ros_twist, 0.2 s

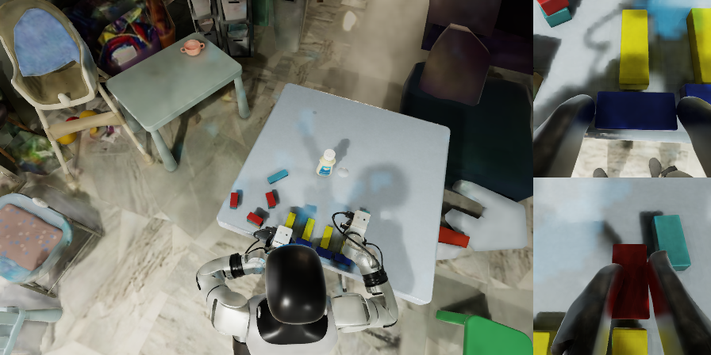R 295 -263 40, 70 -31 -64, -39 -92 1, 26. L 249 -12 40, 66 -27 -70, -39 -92 -1, 55. Camera -37 54 1019, 47 -1 -88, -3 -100 0

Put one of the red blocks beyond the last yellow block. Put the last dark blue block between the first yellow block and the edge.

right_twist: {linear: {x: -0.013, y: 0.002, z: -0.036}, angular: {x: 0.00, y: 0.00, z: 0.00}}
right_gripper: {position: 0.000}
left_twist: {linear: {x: 0.016, y: -0.006, z: -0.044}, angular: {x: 0.00, y: 0.00, z: 0.00}}
left_gripper: {position: 0.015}
